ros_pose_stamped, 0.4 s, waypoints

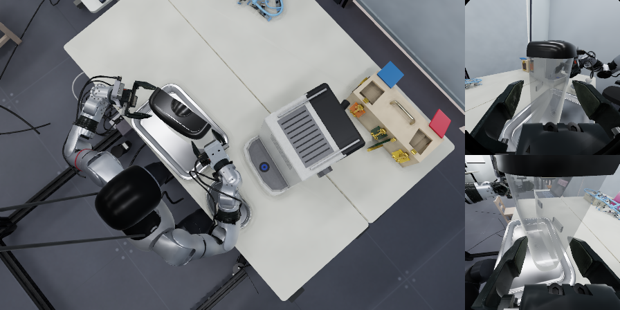R 260 56 136, 15 96 -24, 99 -16 -2, 64. L 216 233 171, 59 -79 18, -80 -59 3, 81. Camera 163 -183 1356, 10 11 -99, 74 -67 0
right_pose: {position: {x: 0.2604, y: 0.0561, z: 0.1360}, orientation: {x: -0.605, y: -0.507, z: -0.464, w: 0.403}}
right_gripper: {position: 0.0635}
left_pose: {position: {x: 0.2164, y: 0.2330, z: 0.1711}, orientation: {x: 0.576, y: -0.275, z: 0.682, w: 0.356}}
left_gripper: {position: 0.0811}

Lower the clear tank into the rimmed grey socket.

right_gripper: {position: 0.0233}
left_pose: {position: {x: 0.2288, y: 0.2174, z: 0.1802}, orientation: {x: 0.565, y: -0.280, z: 0.692, w: 0.351}}
left_gripper: {position: 0.0818}
